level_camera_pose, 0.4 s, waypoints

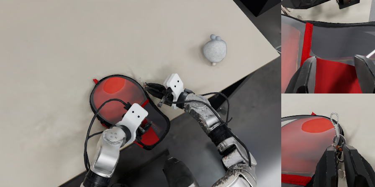R 24 802 311, -86 22 46, 50 20 84, 7. L 14 807 211, 52 66 54, 74 -4 -67, 40. Camera 844, 0 94 34, 100 0 0
R506701328414522546550520584007 L503702303552566554574496433040

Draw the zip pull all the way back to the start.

R501701339421529554559518578000 L502705301551569551575494434040
